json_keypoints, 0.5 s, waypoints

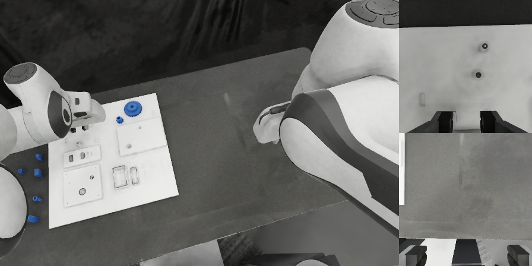R 325 -249 316, -4 -1 -100, -1 -100 1, 77. L 628 269 69, 2 -1 -100, -7 -100 1, 25. Camera 167 8 790, 41 -12 -90, -30 -95 -1
{"right": {"points": [329.7, -247.8, 435.9, 325.5, -200.3, 315.5, 324.9, -297.7, 316.5]}, "left": {"points": [624.9, 271.2, 188.5, 625.9, 246.9, 68.9, 629.2, 291.9, 68.3]}}

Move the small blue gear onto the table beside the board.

{"right": {"points": [329.7, -247.8, 435.9, 325.5, -200.2, 315.5, 324.9, -297.8, 316.5]}, "left": {"points": [650.7, 157.6, 182.5, 649.7, 133.6, 62.5, 651.9, 182.0, 62.6]}}
